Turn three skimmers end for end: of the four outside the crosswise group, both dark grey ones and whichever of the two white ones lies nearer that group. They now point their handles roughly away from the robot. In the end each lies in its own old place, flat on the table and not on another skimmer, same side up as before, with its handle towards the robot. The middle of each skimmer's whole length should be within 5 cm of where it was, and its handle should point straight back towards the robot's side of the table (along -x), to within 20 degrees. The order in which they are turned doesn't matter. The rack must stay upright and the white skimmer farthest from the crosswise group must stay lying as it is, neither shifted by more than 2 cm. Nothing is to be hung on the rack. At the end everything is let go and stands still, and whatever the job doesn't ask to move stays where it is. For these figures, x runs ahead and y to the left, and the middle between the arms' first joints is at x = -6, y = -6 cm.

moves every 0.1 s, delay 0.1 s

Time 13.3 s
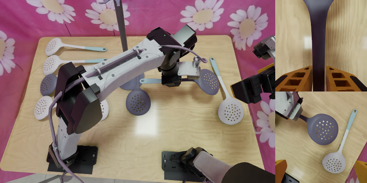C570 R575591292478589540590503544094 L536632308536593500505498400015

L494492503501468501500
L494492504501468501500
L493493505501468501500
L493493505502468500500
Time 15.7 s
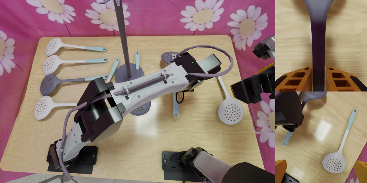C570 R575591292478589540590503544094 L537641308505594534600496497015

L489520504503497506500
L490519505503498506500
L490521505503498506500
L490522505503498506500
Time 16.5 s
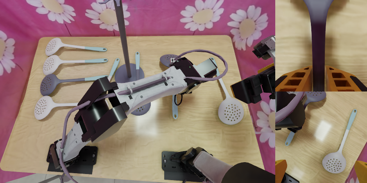C570 R575591292478589540590503544094 L537646308505594534600496498015

L490513505503498506500
L490513505503498506500
L490513505503498506500
L491512504502498505500
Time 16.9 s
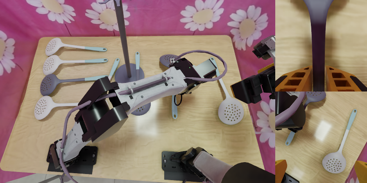C570 R575591292478589540590503544094 L536647308503594535600498498015

L494507503502498504500
L496504501
L498502500
hold
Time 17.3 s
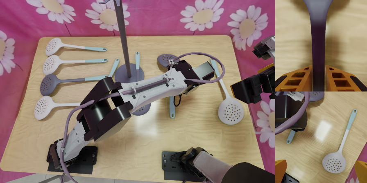C570 R575591292478589540590503544094 L534649310499593537600501500015

hold
hold
hold
hold
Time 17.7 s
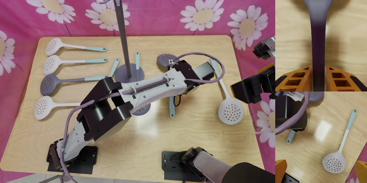C570 R575591292478589540590503544094 L534649309499593537600501500015

hold
hold
L501500499499501499534
L501500499499501499534
L501500499499501499518
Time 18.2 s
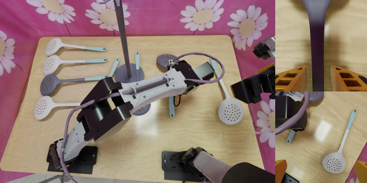C570 R575591292478589540590503544094 L534649309498593537600502500047

hold
hold
hold
L502484499
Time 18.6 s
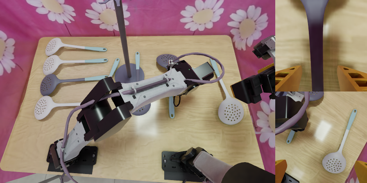C570 R575591292478589540590503544094 L534649309498593536600502500048

L504467499
L493451496506500498500
L485441496513500495500
L468449496514499496500
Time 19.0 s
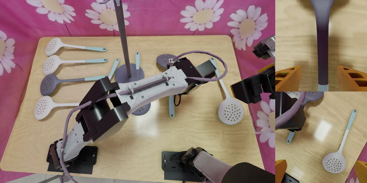C570 R575591292478589540590503544094 L529642305497593537600504499048

L462455502515498496500
L457467506514498498500
L453478508513498500500
L452482510512498501500
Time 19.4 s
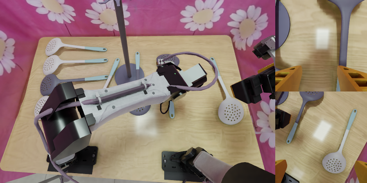C570 R575591292478589540590503544094 L517636304499589546600501500048

L453481512512498501500
L466480511510498500500
L472485512510499500500
L477489513509499500500
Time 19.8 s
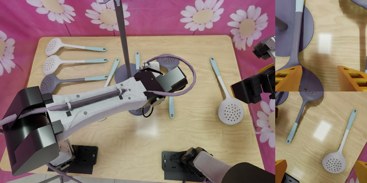C570 R575591292478589540590503544094 L507636305499585552600500501048

L476492512508499501500
L479491511508499500500
L482489510508499500500
L484488510507499500500
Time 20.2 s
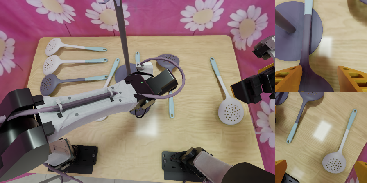C570 R575591292478589540590503544094 L502638306499584555600501501048

L486487510507499500500
L486487510507498500500
L487487510507498500500
L487487510507498499500
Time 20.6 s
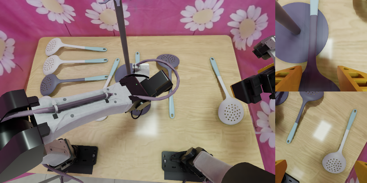C570 R575591292478589540590503544094 L499639307498583556600501501048

L490487509506499499500
L492485508505499500500
L494485508505499500500
L495484508505498499500
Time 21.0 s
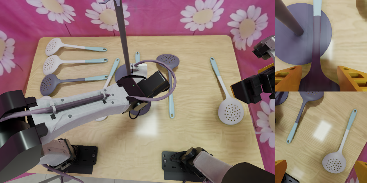C570 R575591292478589540590503544094 L498640307499582557600502500048

L495484508505498499500
L495484508505498499500
L496487507504498499500
L497492505503499500500
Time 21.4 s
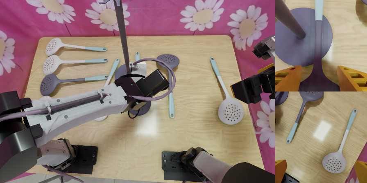C570 R575591292478589540590503544094 L497637309499580559600500502048

L499496502
L500498501
hold
hold
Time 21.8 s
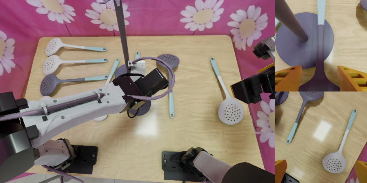C570 R575591292478589540590503544094 L497636310498579561600501502048

hold
L501507504
L501514508
L500520509
L497527506497501503500
L496531502496501504500
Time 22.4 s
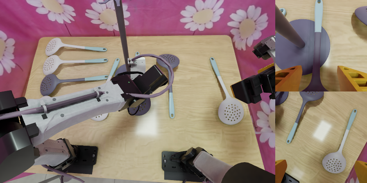C570 R575591292478589540590503544094 L498636314501577564600497503048

L497530500495501504500
L498527499495501504500
L498526500496501503500
L499526500496501503500
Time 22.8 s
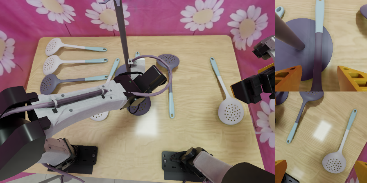C570 R575591292478589540590503544094 L498639315500577564600498503048

L498527499495501503500
L498525497495501503500
L498522496495501503500
L498520495495502503500
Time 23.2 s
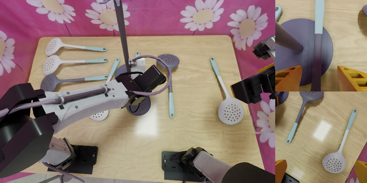C570 R575591292478589540590503544094 L498641316499577564600498503048

L498520495495502502500
L498519495495501502500
L498519494495501502500
L499516495496501502500
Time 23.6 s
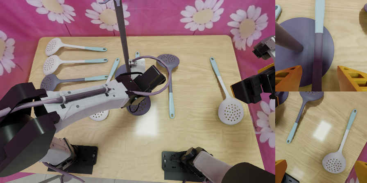C570 R575591292478589540590503544094 L497643316499578562600500503048

L500510497
L501504499
hold
hold
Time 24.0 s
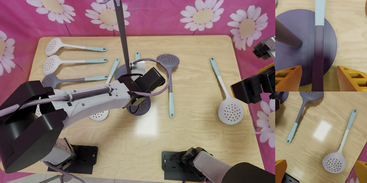C570 R575591292478589540590503544094 L497646315498580560600501502048

L500500500500500500462
L500500500500500500462
L500500500500500500482
L500501499500499500492
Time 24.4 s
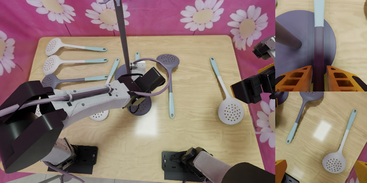C570 R575591292478589540590503544094 L497646315499579561600501501018

L500501499500499500492
L500501499500499500492
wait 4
L502489495500499500506
L505477491
L508465483500502499500
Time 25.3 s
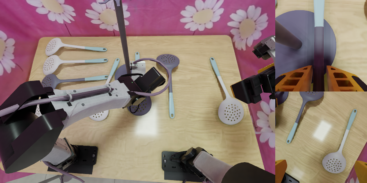C570 R575591292478589540590503544094 L496645314496581559600504502017

L514454477503505496500
L517455486505504493500
L516463497506502491500
L511475503505500493500
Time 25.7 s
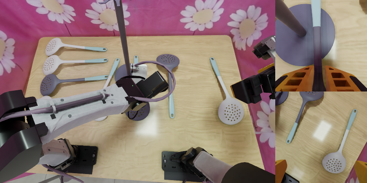C570 R575591292478589540590503544094 L497639308498581558600505496014

L500500500500500500500
hold
hold
hold
L498502506501499498533
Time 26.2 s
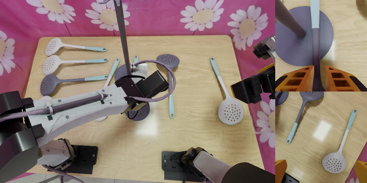C570 R575591292478589540590503544094 L497639308498581558600505496022

L494505513501497497533
L493505511500497499516
L494509509500497500500
L499512506
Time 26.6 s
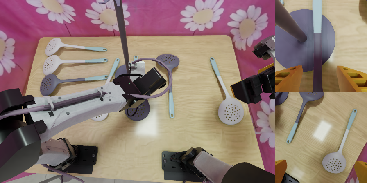C570 R575591292478589540590503544094 L496640311499581559600502499046

L499513506
L498512505500498500500
L498509505
L498508504
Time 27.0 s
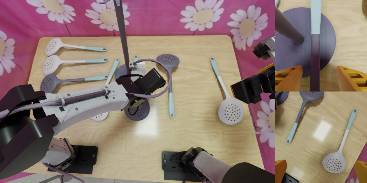C570 R575591292478589540590503544094 L497644313499580560600501500046

L498508504
L498509504500498500500
L498507504
L498504502
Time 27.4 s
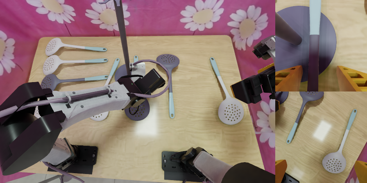C570 R575591292478589540590503544094 L497647314499580560600501501046

L498501502
L498500501
L498500502
L498500501
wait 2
L498501501500499499463
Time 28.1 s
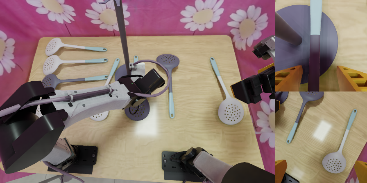C570 R575591292478589540590503544094 L497647314498580559600501502046

L497501502500500499463
L498501502500500500483
hold
hold
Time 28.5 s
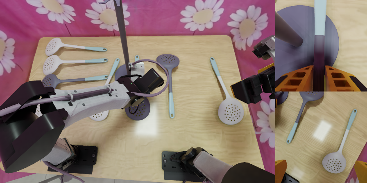C570 R575591292478589540590503544094 L496647314499580560600500502014

hold
L503488497499500500505
L507476493
L511464485500503499500
L517453480503506496500
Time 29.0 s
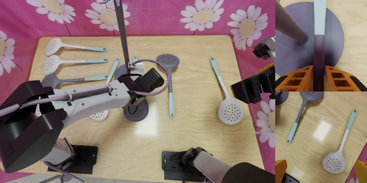C570 R575591292478589540590503544094 L494647312493583555600507502014

L521455486505506493500
L520462497506504491500
L515473503505501493500
L512479502504501494500
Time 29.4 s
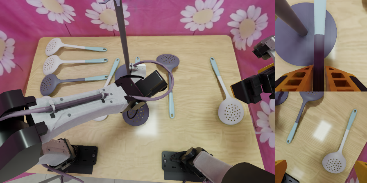C570 R575591292478589540590503544094 L496641308497582557600505498014

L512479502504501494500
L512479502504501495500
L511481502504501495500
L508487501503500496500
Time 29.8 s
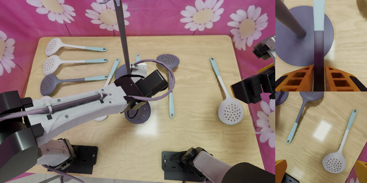C570 R575591292478589540590503544094 L498637308500581559600502497009

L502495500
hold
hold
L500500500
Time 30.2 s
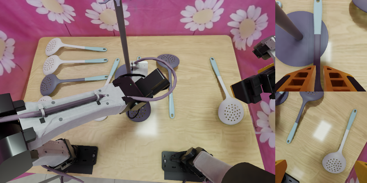C570 R575591292478589540590503544094 L499635308502581559600500497009

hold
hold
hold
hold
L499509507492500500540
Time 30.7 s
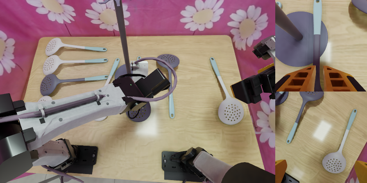C570 R575591292478589540590503544094 L499635308502580560600500498009

L499517514485499501540
L500526518481500500520
L500533515481501501500
L501532509482503501500
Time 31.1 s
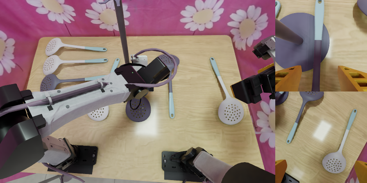C570 R575591292478589540590503544094 L499638314499587550600501501050

L503526506485504500500
L502523504489503499500
L501521501491503499500
L500521500493503500500
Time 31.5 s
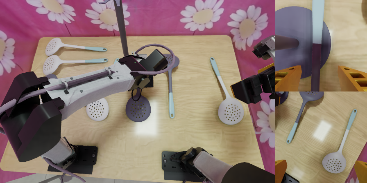C570 R575591292478589540590503544094 L499643316499591541600501500050

L500520501494502500500
L499520503495502500500
L499521503495501500500
L498518502495501500500
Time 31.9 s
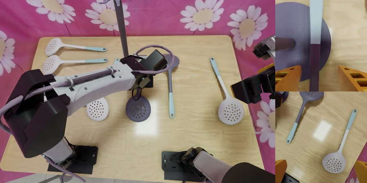C570 R575591292478589540590503544094 L500645317500592540600501499050

L498516500495501500500
L498513500495502500500
L499513500496502500500
L499513500496501500500
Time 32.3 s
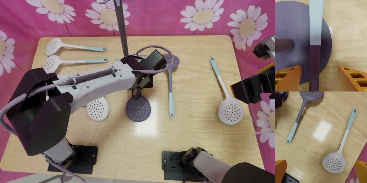C570 R575591292478589540590503544094 L499646317500592539600501499050

L499513499496501500500
L498511499496501500500
L499506499
L499503499
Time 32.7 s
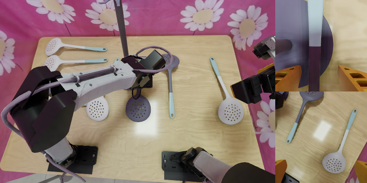C570 R575591292478589540590503544094 L499648317500593536600500498050

L500502499
L499502499
L499502499
hold
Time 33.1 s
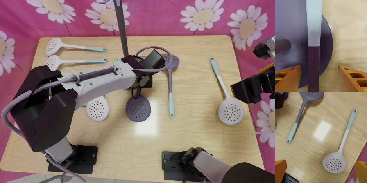C570 R575591292478589540590503544094 L499649317500593536600500498050

hold
hold
L498501499
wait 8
L500499500500500500460
L501498501500500500460
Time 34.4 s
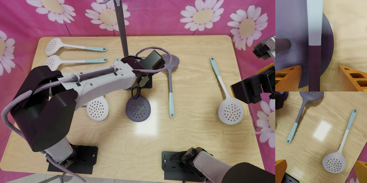C570 R575591292478589540590503544094 L499649317500593536600501498022

L501498501500500500482
L501498501500500500495
L501498501501500500495
L501498501501500500495
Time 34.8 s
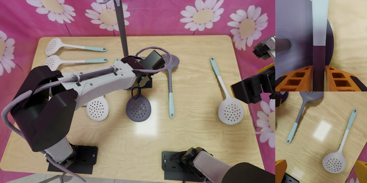C570 R575591292478589540590503544094 L499649316500594535600501498015

L501498501500500500505
L501498501
L501498501
L502498501
L502498501
L502498501
L502498502
L502498502
L502498502
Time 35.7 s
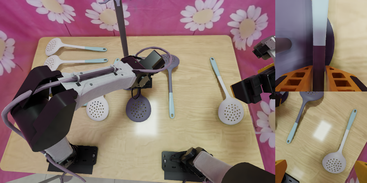C570 R575591292478589540590503544094 L499649317500593535600501498015

hold
hold
hold
L508494499
L516488499
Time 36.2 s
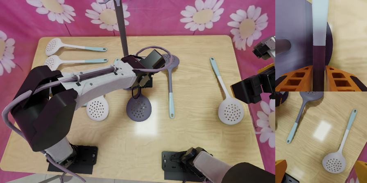C570 R575591292478589540590503544094 L500648317499594535600502498015

L515485486501504499500
L511486470502508499500
L504487459501511500500
L498485458502515499500
